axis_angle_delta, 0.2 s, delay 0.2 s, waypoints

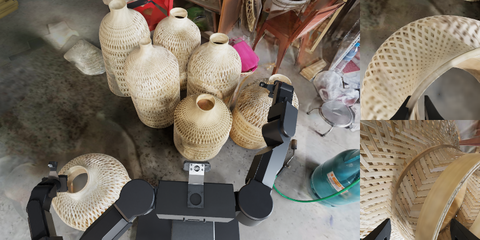R 708 -473 639, 57 -22 -79, 74 -30 61, 55. L 98 606 656, 59 7 -81, 10 -99 -2, 11. Camera -149 46 1683, 51 3 -86, 7 -100 0

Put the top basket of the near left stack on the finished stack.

right position: -0.2 -0.4 -0.3; rotation: -0.74 0.67 -0.02 0.8; gripper: 5.5
left position: 0.0 0.0 0.0; rotation: 0.23 -0.04 0.97 0.1; gripper: 0.0
